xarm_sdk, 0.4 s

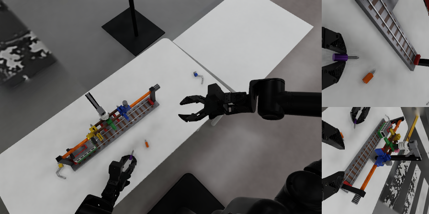R 413 -277 267, 65 50 -57, 60 -80 -1, 45. L 455 14 36, 39 -66 -65, -86 -50 0, 13. Camera 242 6 1053, 28 -27 -92, -69 -72 0
right.set_servo_cartesian([413.3, -277.0, 266.8, -178.8, -55.4, 36.2])
right.set_gripper_position(457)
left.set_servo_cartesian([454.9, 14.0, 36.0, -179.8, -49.8, -59.9])
left.set_gripper_position(133)

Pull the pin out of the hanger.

right.set_servo_cartesian([413.6, -276.9, 267.4, -178.9, -55.6, 36.4])
right.set_gripper_position(461)
left.set_servo_cartesian([452.8, 12.3, 28.4, -180.0, -49.7, -60.0])
left.set_gripper_position(0)
